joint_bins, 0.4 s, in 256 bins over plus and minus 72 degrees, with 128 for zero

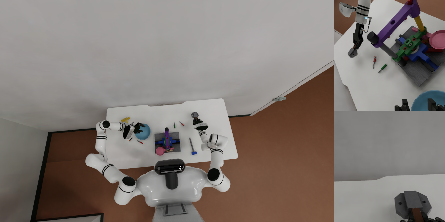R joints 57 96 -42 67 157 63 180, 475 -288 67, 85 6 -52, 6 -100 -1, 14. L joints -39 -74 104 57 -105 -84 131, 389 193 232, 7 -63 -78, -69 53 -49, 38. Camera 74 11 1396, 36 -2 -93, -10 -100 -1

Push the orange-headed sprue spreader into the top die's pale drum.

139 114 137 156 127 130 120 0 130 131 131 132 130 129 113 169
